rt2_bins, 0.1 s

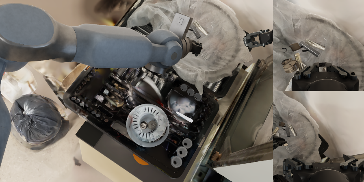R 674 -265 231, 54 -8 -84, 43 -83 36, 103. L 698 -127 46, 61 -43 -67, -28 -90 32, 18. Camera 143 51 870, 36 -4 -93, 29 -95 15

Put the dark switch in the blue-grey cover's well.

0 128 128 128 128 128 128 0 127 128 135 129 128 126 243
